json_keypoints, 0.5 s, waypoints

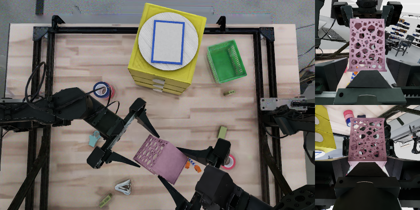R -96 -33 327, 39 78 -48, -78 56 27, 64. L -71 25 279, -58 -81 0, -78 56 27, 78. Camera 1 3 699, 8 -2 -100, 0 -100 2
{"right": {"points": [-143.7, -127.2, 385.2, -63.4, -57.1, 315.9, -129.3, -9.9, 338.3]}, "left": {"points": [-1.4, 122.9, 279.2, -109.7, 52.8, 292.2, -32.6, -2.2, 266.1]}}

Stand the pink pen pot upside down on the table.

{"right": {"points": [-143.7, -127.2, 385.0, -69.1, -53.0, 317.6, -123.6, -14.0, 336.1]}, "left": {"points": [20.2, 156.0, 280.8, -88.3, 85.9, 293.4, -10.5, 30.7, 266.9]}}
